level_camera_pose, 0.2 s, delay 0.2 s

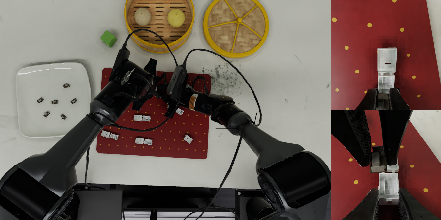R -18 681 99, -80 51 31, 36 0 93, 15. L -47 640 101, 8 99 8, 35 -10 93, 10. Camera 696, 1 100 5, 100 -1 0
R495670275420551531536500593015 L488660275508599508535490593010

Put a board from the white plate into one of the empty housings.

R495670275420551530536501593006 L489662276507599509536489593000
